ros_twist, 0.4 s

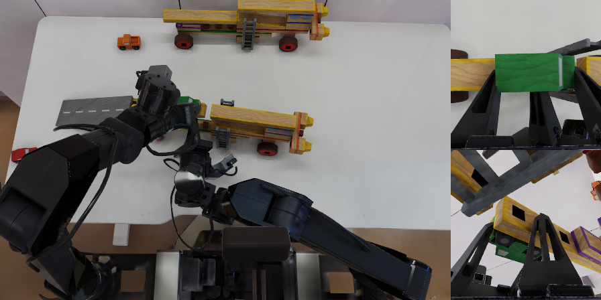R 352 104 120, 100 0 -1, 0 49 -87, 0. L 365 121 161, 58 -34 -74, -13 -94 33, 62. Camera -1 33 954, 32 0 -95, 0 -100 0

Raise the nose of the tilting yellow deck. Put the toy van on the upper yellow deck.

right_twist: {linear: {x: 0.000, y: 0.000, z: 0.000}, angular: {x: 0.00, y: 0.00, z: 0.00}}
right_gripper: {position: 0.000}
left_twist: {linear: {x: -0.002, y: -0.011, z: 0.004}, angular: {x: 0.00, y: 0.00, z: 0.00}}
left_gripper: {position: 0.021}
